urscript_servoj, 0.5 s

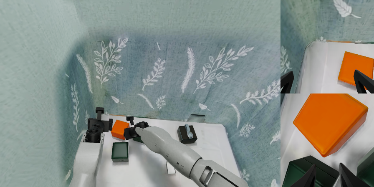R joints -27 -7 56 58 -62 -40 -10, 565 150 102, 23 51 -83, 38 -83 -40, 34. L joints -6 8 1 -96 1 40 0, 594 291 237, 77 8 -63, 0 -99 -12, 89. Torso joints -65. Base. Camera 158 62 977, 66 0 -75, 0 -100 0
servoj([-0.4774, -0.1204, 0.9811, 1.0079, -1.0842, -0.6939, -0.1681]) # right
rq_move(159) # right
servoj([-0.1018, 0.1346, 0.0151, -1.6809, 0.0141, 0.6995, -0.0033]) # left
rq_move(2) # left
set_torso([-0.065])
set_base([0.000, 0.000, 0.0000])

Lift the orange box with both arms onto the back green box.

servoj([-0.5118, -0.0815, 1.0610, 0.8689, -1.1034, -0.6168, -0.1081]) # right
rq_move(225) # right
set_base([0.000, 0.000, -0.0007])
